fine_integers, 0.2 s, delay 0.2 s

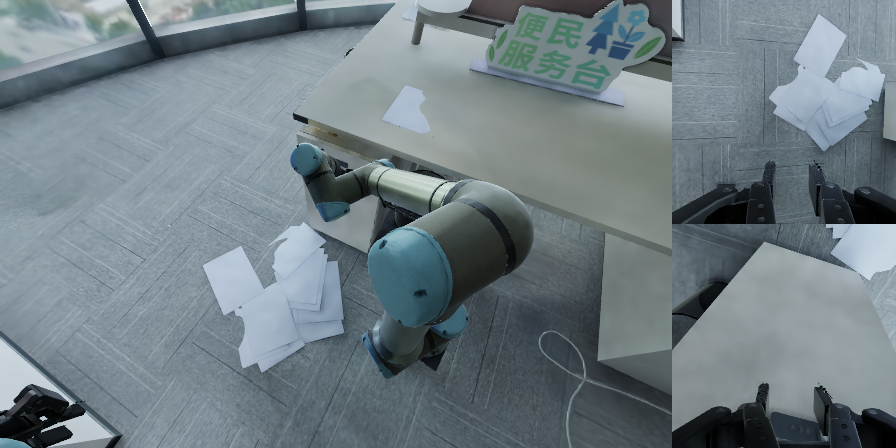R 479 -547 610, 10 -59 -80, 93 33 -13, 40. L 427 244 854, 3 -25 -97, 10 -96 26, 29. Camera 114 -1 1365, 30 -43 -85, -83 -56 0
47870,-54726,61030,14720,21843,-6335,4008,42711,24351,85415,28787,1522,213,2931

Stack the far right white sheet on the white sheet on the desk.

48606,-42056,55618,8421,28426,-3545,4010,42710,24353,85434,28790,1526,231,2949
